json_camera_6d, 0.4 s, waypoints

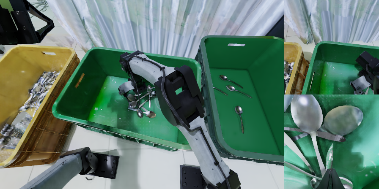R -18 -15 657, 6 47 88, -44 -78 44, 1. L -249 -153 248, 10 -49 87, 99 5 -9, 98. Camera 653, -6 -47 -88
{"right": {"position": [-0.018, -0.015, 0.657], "rotation": [-0.896, 0.414, -0.159, -0.440, -0.781, 0.444], "gripper": 0.001}, "left": {"position": [-0.249, -0.153, 0.248], "rotation": [0.001, -0.871, -0.491, 0.995, 0.052, -0.091], "gripper": 0.098}}

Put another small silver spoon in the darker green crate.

{"right": {"position": [-0.020, -0.012, 0.675], "rotation": [-0.896, 0.412, -0.164, -0.441, -0.795, 0.416], "gripper": 0.000}, "left": {"position": [-0.249, -0.153, 0.248], "rotation": [0.001, -0.871, -0.491, 0.994, 0.052, -0.091], "gripper": 0.098}}
